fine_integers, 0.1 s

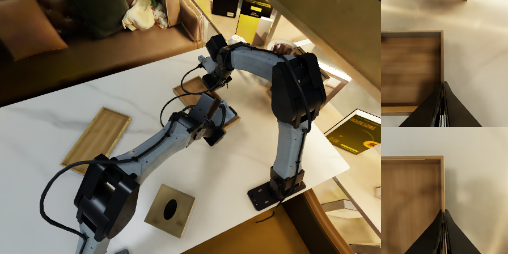R 455 -271 62, 31 9 -95, 20 -98 -2, 5. L 255 -206 72, 9 -60 -79, -98 -20 4, 5. Camera -10 19 710, 44 -19 -88, -39 -92 0
45501,-27117,6234,-30303,-2941,-4988,496,25527,-20572,7227,20429,-16492,6549,496

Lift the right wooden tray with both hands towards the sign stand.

43760,-31590,7747,-30698,-1444,-5690,0,24684,-23391,7525,19358,-17440,6719,0
